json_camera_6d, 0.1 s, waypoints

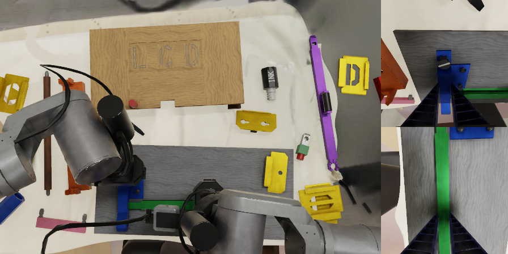R 21 166 724, -22 10 97, 0 -100 10, 19. L -145 119 725, 2 35 94, 100 -1 -2, 21. Camera 749, 3 -10 -100
{"right": {"position": [0.021, 0.166, 0.724], "rotation": [-0.976, -0.019, -0.216, -0.002, -0.995, 0.099], "gripper": 0.019}, "left": {"position": [-0.145, 0.119, 0.725], "rotation": [-0.002, -0.938, 0.347, 1.000, -0.011, -0.022], "gripper": 0.021}}

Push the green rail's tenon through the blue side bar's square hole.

{"right": {"position": [0.011, 0.166, 0.724], "rotation": [-0.977, -0.019, -0.214, -0.002, -0.995, 0.096], "gripper": 0.015}, "left": {"position": [-0.147, 0.118, 0.726], "rotation": [-0.006, -0.938, 0.346, 1.000, -0.013, -0.017], "gripper": 0.000}}
